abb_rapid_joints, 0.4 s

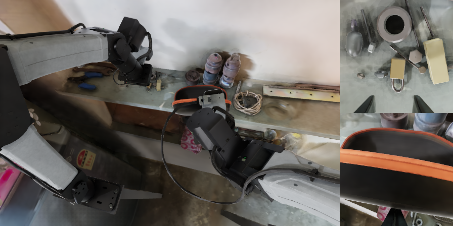R joints 60 94 46 3 30 25, 277 -4 89, 74 28 -61, 36 -93 1, 0. L joints -12 106 73 -42 -2 -10, 386 234 55, 26 -2 -97, -3 -100 1, 30. Camera 54 -3 554, 41 20 -89, 23 -97 -11
T_ROB_R: MoveAbsJ [59.7,94.1,46.3,3.3,29.8,25.3], vmax, fine, tool0;
T_ROB_R: g_MoveTo 0.0;
T_ROB_L: MoveAbsJ [-11.8,106.0,72.6,-41.6,-1.9,-10.1], vmax, fine, tool0;
T_ROB_L: g_MoveTo 29.7;

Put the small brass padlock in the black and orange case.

T_ROB_L: MoveAbsJ [-12.7,106.5,70.9,-40.2,-2.8,-10.6], vmax, fine, tool0;
T_ROB_L: g_MoveTo 29.8;
